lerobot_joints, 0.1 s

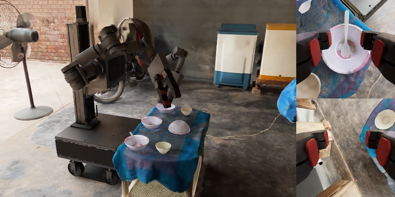R joints 33 108 -9 -59 -97 -109 17, 585 -280 339, 53 -48 -70, -54 44 -72, 106. L joints -143 -70 125 -84 -75 119 86, 360 299 79, -30 -31 -90, -68 74 -2, 92. Camera 941 -1677 878, -32 88 -34, 94 34 0
{"right_j1.pos": 32.5, "right_j2.pos": 108.2, "right_j3.pos": -9.2, "right_j4.pos": -59.3, "right_j5.pos": -96.6, "right_j6.pos": -109.1, "right_j7.pos": 16.8, "right_grip.pos": 100, "left_j1.pos": -143.1, "left_j2.pos": -70.2, "left_j3.pos": 125.1, "left_j4.pos": -83.6, "left_j5.pos": -74.5, "left_j6.pos": 119.2, "left_j7.pos": 86.0, "left_grip.pos": 87}

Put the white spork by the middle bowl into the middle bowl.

{"right_j1.pos": 32.5, "right_j2.pos": 108.0, "right_j3.pos": -9.4, "right_j4.pos": -59.4, "right_j5.pos": -96.7, "right_j6.pos": -109.2, "right_j7.pos": 17.0, "right_grip.pos": 100, "left_j1.pos": -145.2, "left_j2.pos": -70.3, "left_j3.pos": 124.8, "left_j4.pos": -81.8, "left_j5.pos": -75.2, "left_j6.pos": 120.2, "left_j7.pos": 86.4, "left_grip.pos": 100}
